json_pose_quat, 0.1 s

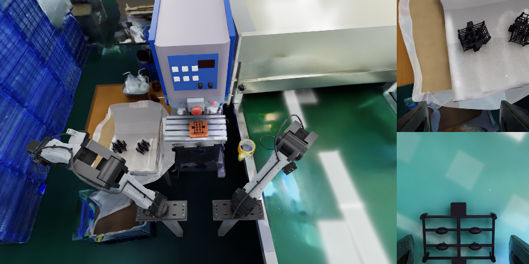R 264 -456 25, 14 -29 -95, -87 -49 2, 82. L 222 480 284, 53 -10 -84, -17 -99 1, 61. Camera -180 -4 1106, 52 1 -85, -1 -100 -1
{"right": {"position": [0.264, -0.456, 0.025], "rotation": [0.090, 0.852, -0.497, 0.135], "gripper": 0.082}, "left": {"position": [0.222, 0.480, 0.284], "rotation": [0.027, 0.956, -0.080, 0.280], "gripper": 0.061}}

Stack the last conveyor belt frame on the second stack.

{"right": {"position": [0.264, -0.454, 0.017], "rotation": [0.091, 0.853, -0.495, 0.137]}}
